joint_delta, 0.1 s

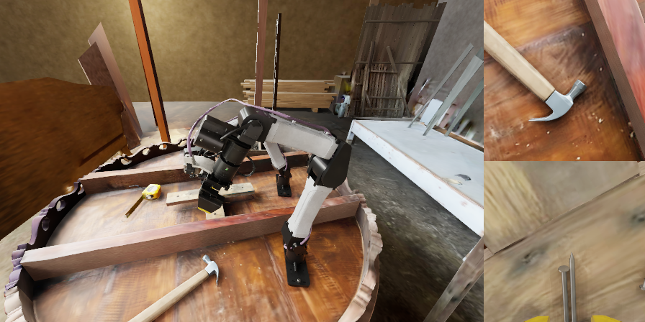R joints 27 118 101 -72 2 37, 357 -47 98, 3 -2 -100, -17 -98 2, 17. L joints 13 77 97 -82 5 12, 277 270 305, 48 1 -88, -1 -100 -1, 94. Camera 149 713 663, 7 -87 -48, -100 -8 0

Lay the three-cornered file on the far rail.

R500495500500500500501
